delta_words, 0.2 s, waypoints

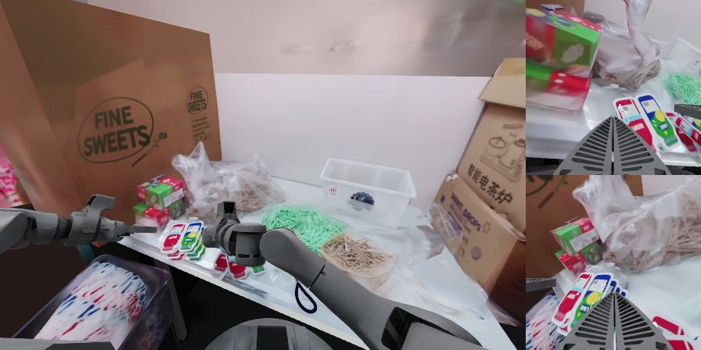R -188 501 578, -49 52 70, 87 31 38, 0. L -384 503 585, 51 57 64, 86 -33 -39, 0. Base. Camera 587, 0 44 90, 100 0 0

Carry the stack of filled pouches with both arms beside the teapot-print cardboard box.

R left 2 down 8 away 2 tipaway 0 L right 3 down 8 tipaway 0 B500500500
